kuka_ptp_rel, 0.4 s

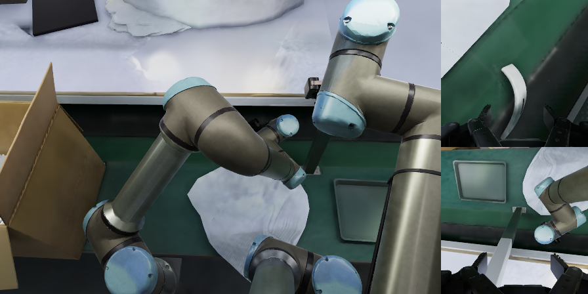R joints 72 -121 107 -99 -93 -20, 379 -240 606, 34 -16 -93, 0 99 -17, 87. L joints 39 -41 99 -152 -60 -4, 615 -83 81, 43 29 -86, 58 63 51, 75. Camera -111 -10 1167, 52 6 -85, 5 -100 -4

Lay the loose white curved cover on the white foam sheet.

L: PTP_REL {A1 0.13, A2 1.16, A3 -1.69, A4 0.40, A5 0.26, A6 0.51}
L: GRIP(75.4)
